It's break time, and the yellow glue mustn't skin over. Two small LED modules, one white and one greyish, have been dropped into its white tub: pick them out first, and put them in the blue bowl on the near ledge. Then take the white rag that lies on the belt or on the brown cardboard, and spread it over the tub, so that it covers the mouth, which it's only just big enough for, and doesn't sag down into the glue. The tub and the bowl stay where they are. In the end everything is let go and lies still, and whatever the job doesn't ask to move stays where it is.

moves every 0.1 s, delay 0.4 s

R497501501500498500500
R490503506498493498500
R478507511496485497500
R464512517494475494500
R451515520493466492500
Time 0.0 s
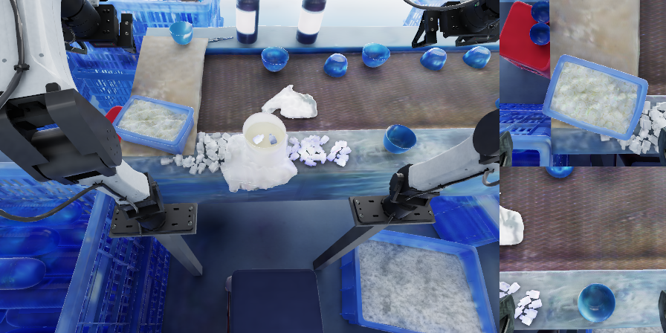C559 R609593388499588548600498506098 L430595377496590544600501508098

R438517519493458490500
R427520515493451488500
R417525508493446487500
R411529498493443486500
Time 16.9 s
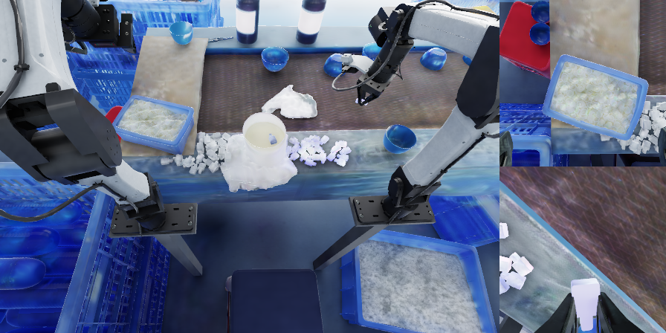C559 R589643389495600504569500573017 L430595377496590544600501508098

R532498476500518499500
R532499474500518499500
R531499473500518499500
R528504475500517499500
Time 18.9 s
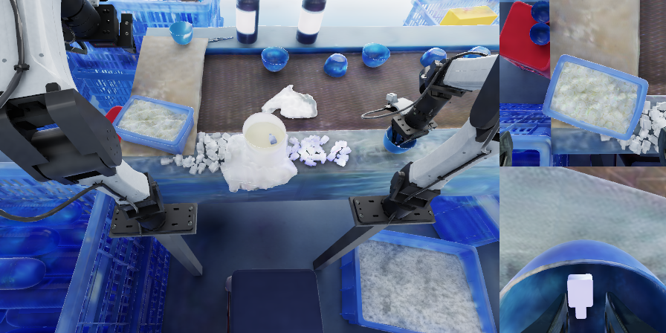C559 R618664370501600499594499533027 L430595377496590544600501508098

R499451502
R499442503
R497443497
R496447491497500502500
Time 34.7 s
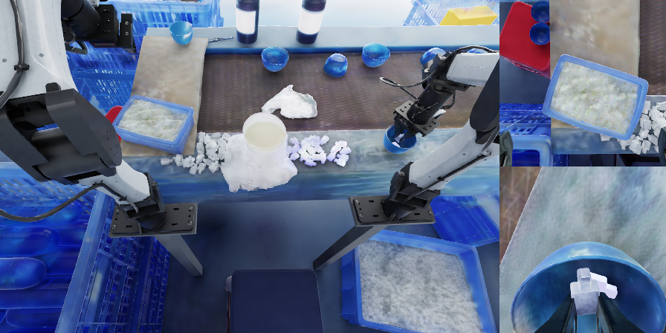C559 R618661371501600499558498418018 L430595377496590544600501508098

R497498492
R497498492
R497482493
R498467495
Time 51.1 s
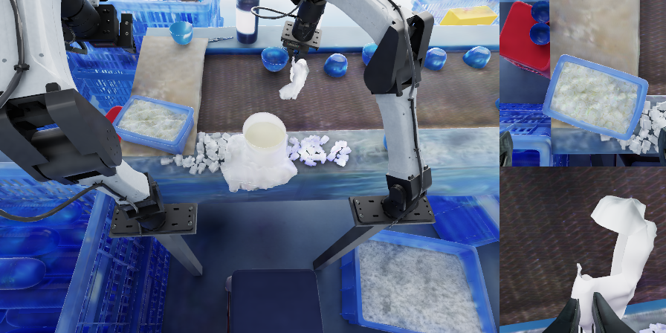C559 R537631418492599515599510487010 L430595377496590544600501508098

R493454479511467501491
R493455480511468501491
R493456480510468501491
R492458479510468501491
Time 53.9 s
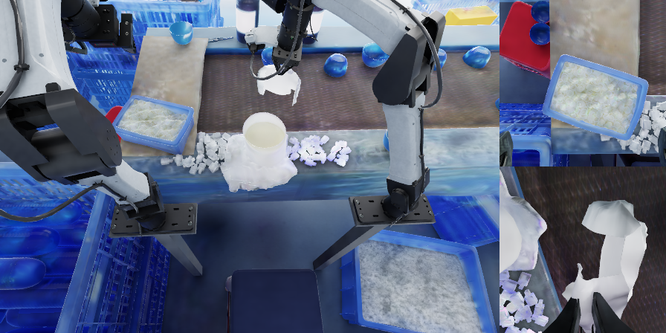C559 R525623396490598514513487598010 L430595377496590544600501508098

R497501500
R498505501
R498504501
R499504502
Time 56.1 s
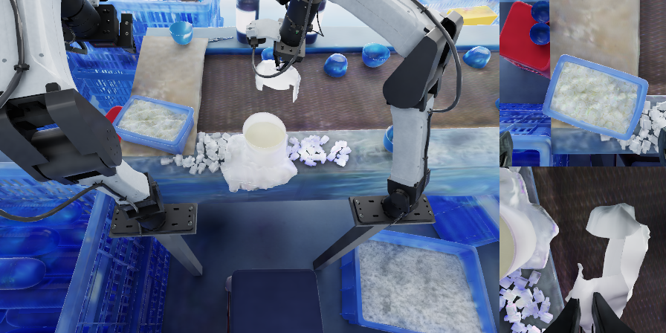C559 R522618390485598515506486599010 L430595377496590544600501508098

R497496461505496494491
R502493472506500495491
R504491479508503496491
R506492484509505495491
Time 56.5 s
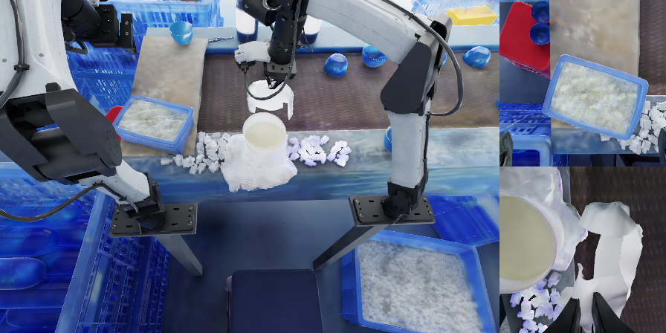C559 R517623379489599509493490599010 L430595377496590544600501508098

R508493486510506494491
R507493488509505496491
R508493489508504496491
R510492493508505497491
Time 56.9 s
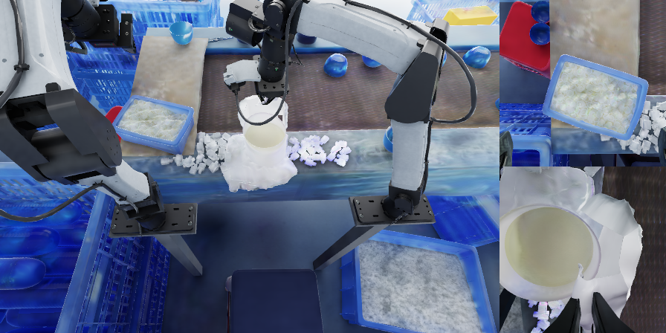C559 R514624368494599512487487598010 L430595377496590544600501508098

R510491495509505497491
R510491493508504497491
R510491493508504497491
R511491494508504497491
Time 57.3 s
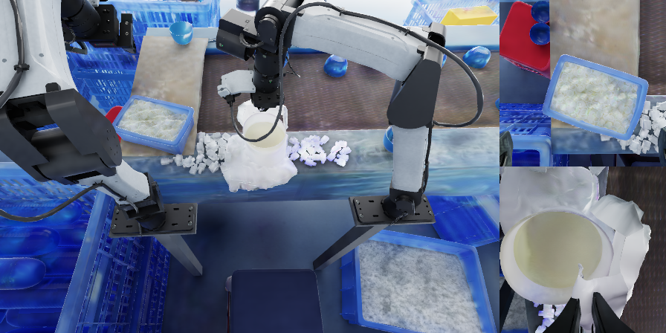C559 R512624363498598519487481597010 L430595377496590544600501508098

R512491495507504496491
R513491498506503497491
R513491500505503498491
R513491502504503498491
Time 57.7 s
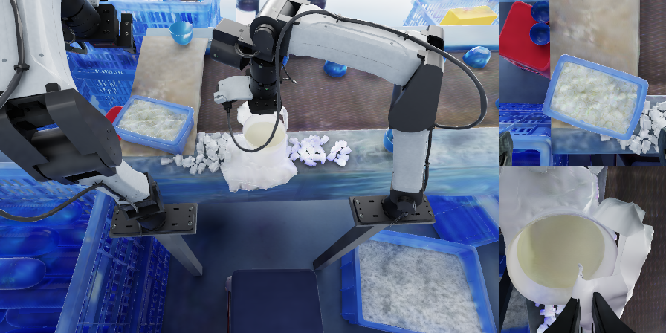C559 R511625360500597524488476596010 L430595377496590544600501508098

R513492502503503498491
R512491501503502499491
R512491501503502499491
R511492501
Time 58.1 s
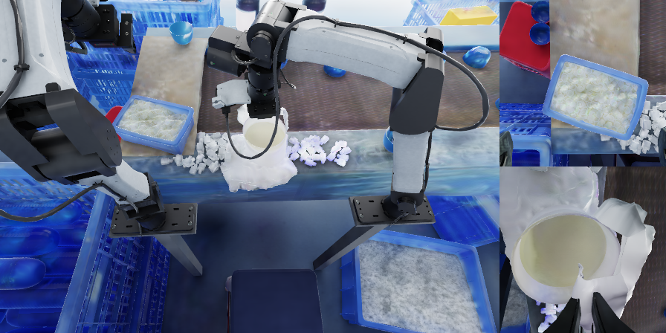C559 R511624359502596527488474596010 L430595377496590544600501508098

R508494501
R504498500
R502502500
R500503500
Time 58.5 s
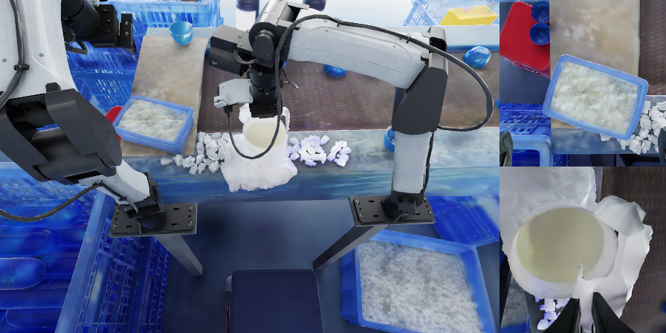C559 R513623360502596529489472595010 L430595377496590544600501508098

hold
hold
hold
hold
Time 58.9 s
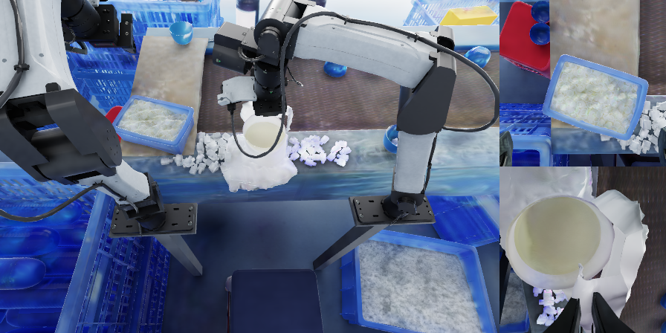C559 R515622360504595530490471595010 L430595377496590544600501508098

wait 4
R497503492506500498492
R496505483513501496492
R496510476519501494492
R497512477522502493492
R499513487523504495492
R499513495522506496492
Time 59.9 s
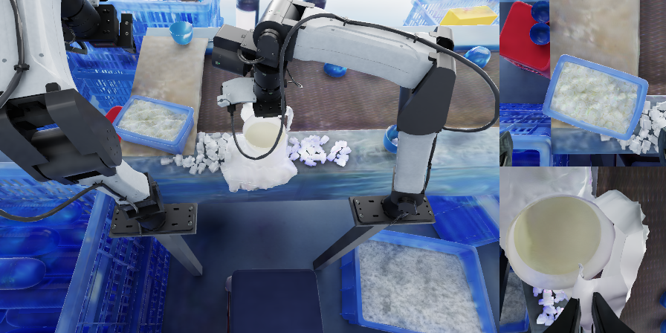C559 R514623359504595532489469594010 L430595377496590544600501508098

R499515499520506496492
R499512503514505497492
R500512503512504497492
R501510503511503497492
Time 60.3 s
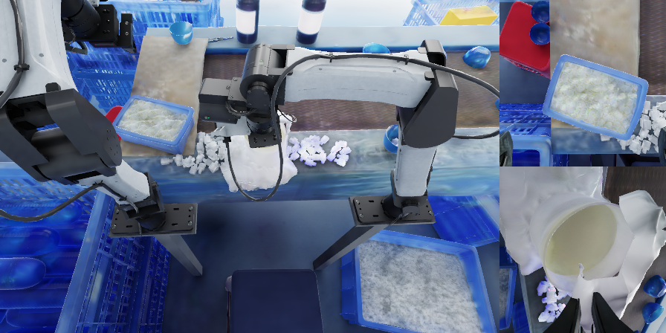C559 R513626348509587549484453587010 L430595377496590544600501508098

R500512501511502496492
R500514499510501496492
R500514499509502496492
R501513500509502496492
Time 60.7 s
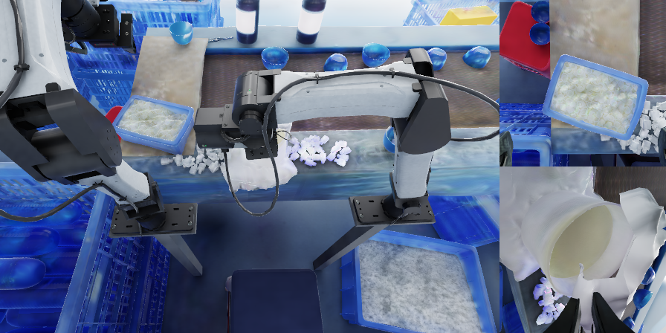C559 R512629347512580559487442581010 L430595377496590544600501508098

R500511501508502496492
R502509502507501496492
R502506503505501496492
R503505504504500496492
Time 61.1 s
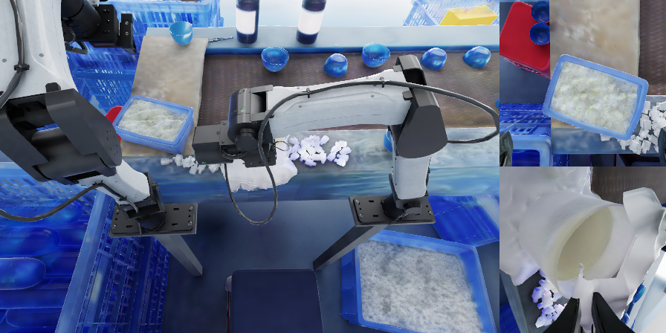C559 R512632345513575565487436576010 L430595377496590544600501508098

R503505504503500495492
R503505503503500495492
R503505503502500496492
R503502502502500497492
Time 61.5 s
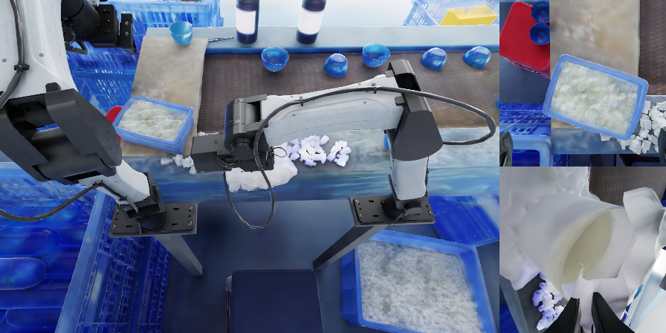C559 R512633345514573567488434574010 L430595377496590544600501508098

R502500501
hold
hold
hold
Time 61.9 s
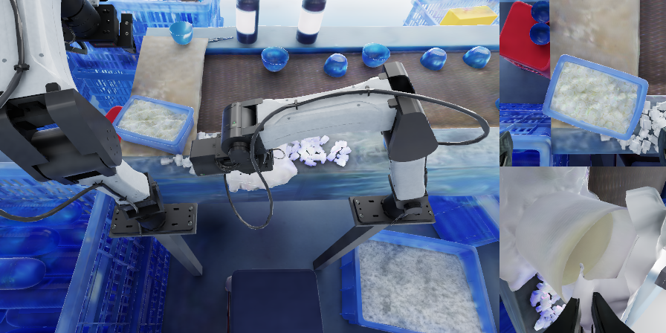C559 R512634346516571569486432572010 L430595377496590544600501508098

hold
hold
R499502497
R498503494
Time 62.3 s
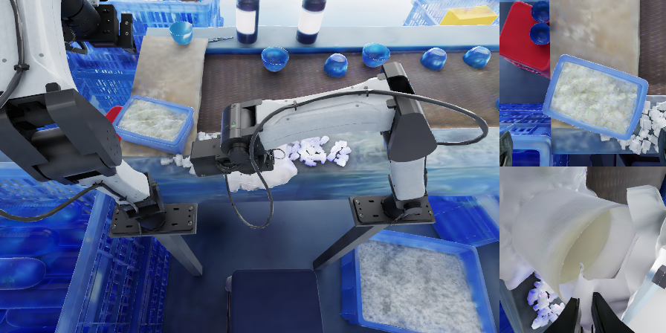C559 R512634346516570570486432572010 L430595377496590544600501508098

R498505492
R497505492
R497505492
R498503494
R499501496
R499500498
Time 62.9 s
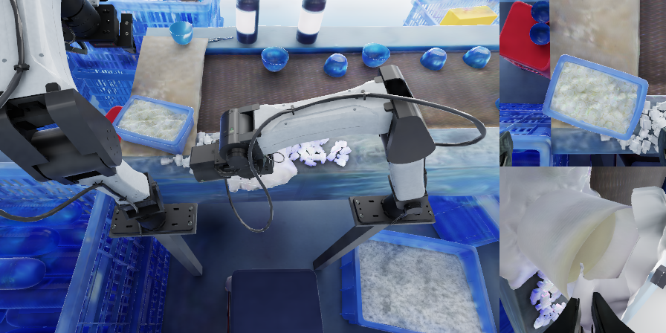C559 R512635344516569570485432571010 L430595377496590544600501508098

hold
hold
hold
hold
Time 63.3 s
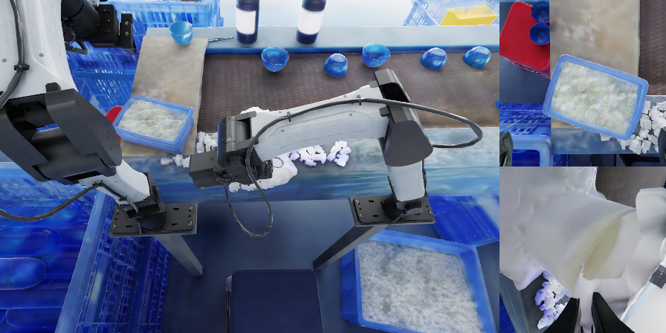C559 R512636343516569570485431571010 L430595377496590544600501508098

hold
hold
hold
hold
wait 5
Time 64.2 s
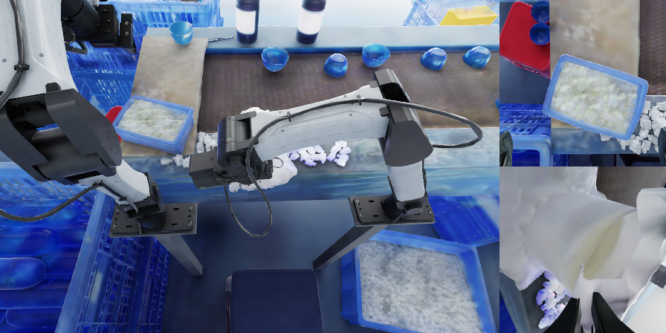C559 R512636343516570570485432571010 L430595377496590544600501508098

R500499500500500500538
R500499500500500500538
R500499500500500500526
hold
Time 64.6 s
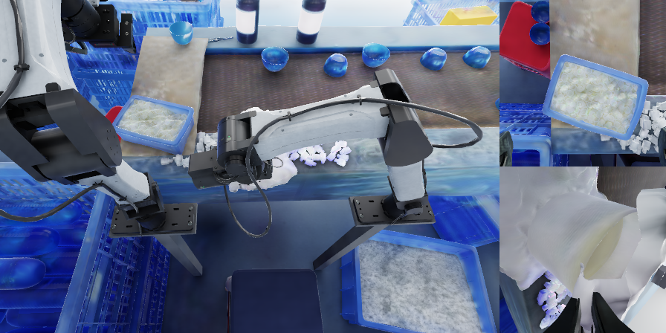C559 R511636342516570570485432572010 L430595377496590544600501508098

hold
hold
R497490490501500507500
R494480481502500514500
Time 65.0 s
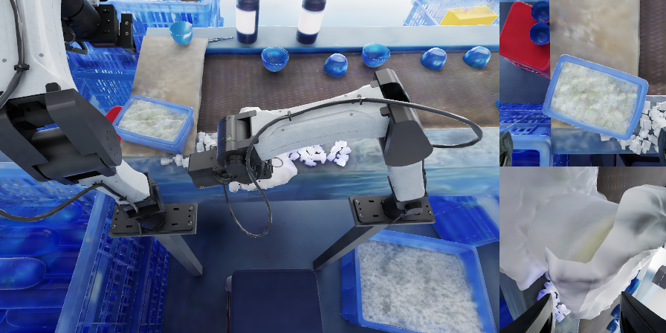C559 R511636342516570570486432572046 L430595377496590544600501508098

R500470471503500520500
R507461466503500525500
R515465474503501522500
R517475485503502516500
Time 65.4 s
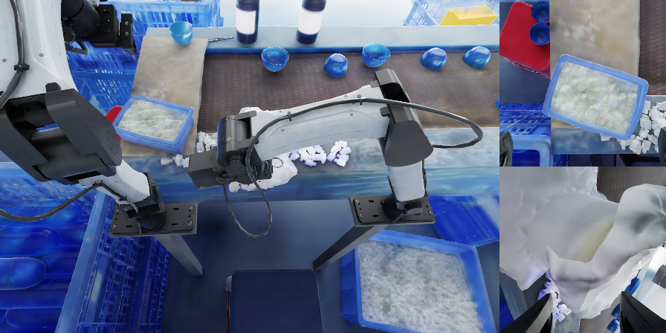C559 R511636342516570570487431572046 L430595377496590544600501508098

R514487494503502510500
R511493498503502507500
R510493499503501506500
R508490498503500507500
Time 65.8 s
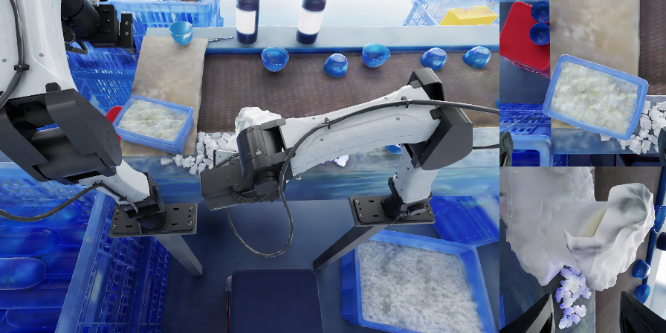C559 R513626329498571570500430571046 L430595377496590544600501508098

R508489498503500507500
R507489498503500507500
R507490499503499506500
R505492501503499505500
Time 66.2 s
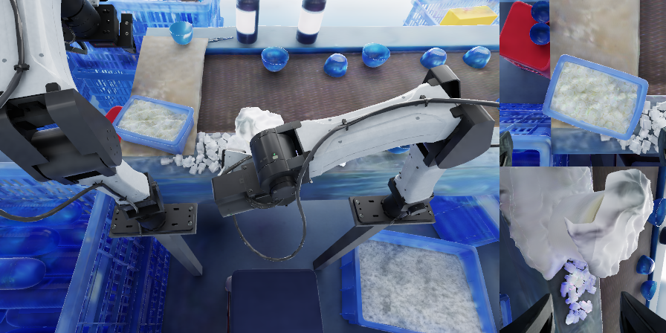C559 R516626329499571570504430571046 L430595377496590544600501508098

R503493502503499504500
R501493503503499503500
R501494503503499503500
R501494503503499503500
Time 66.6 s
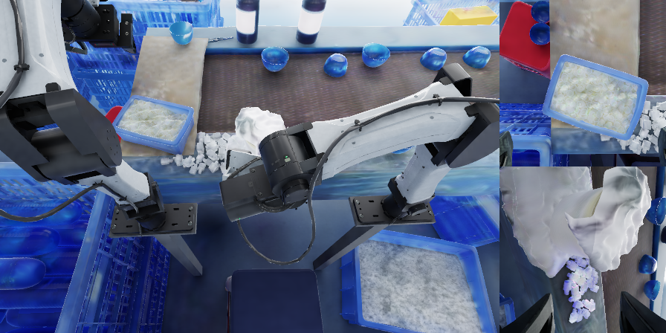C559 R518624327496571570507430571046 L430595377496590544600501508098

R501494502503499503500
R500496501502500503500
R499498501
hold
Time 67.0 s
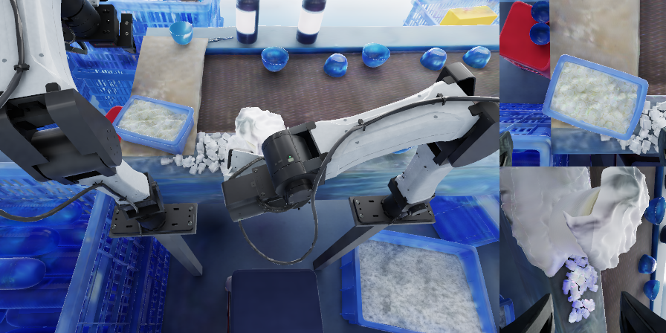C559 R519624327495570571507429570046 L430595377496590544600501508098

hold
hold
hold
hold
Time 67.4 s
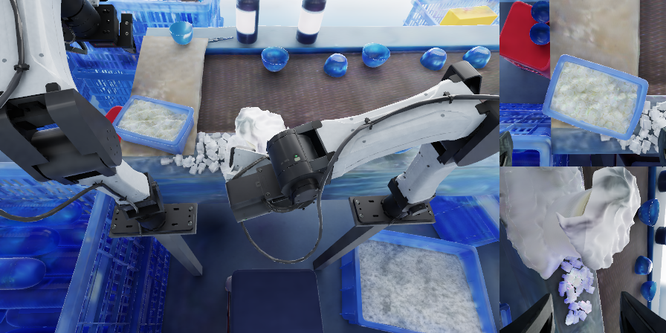C559 R519622328493569572509428569046 L430595377496590544600501508098

hold
hold
hold
hold
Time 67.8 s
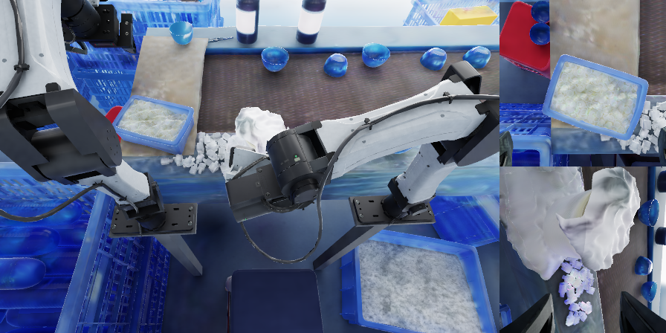C559 R518622328493569572509428569046 L430595377496590544600501508098

hold
hold
hold
hold
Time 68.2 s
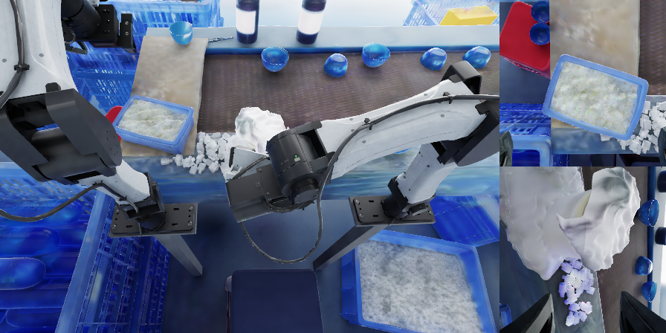C559 R518622328493569572509428569046 L430595377496590544600501508098

hold
hold
hold
hold
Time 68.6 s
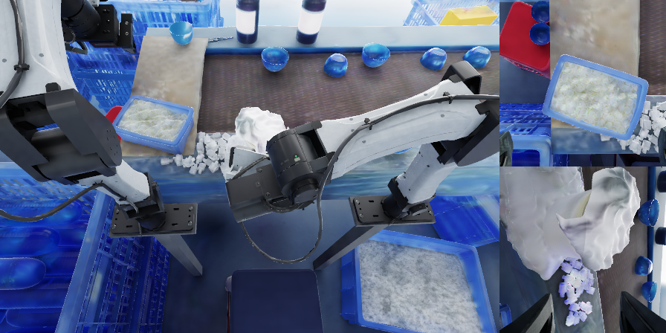C559 R518622328493569572509428569046 L430595377496590544600501508098

done
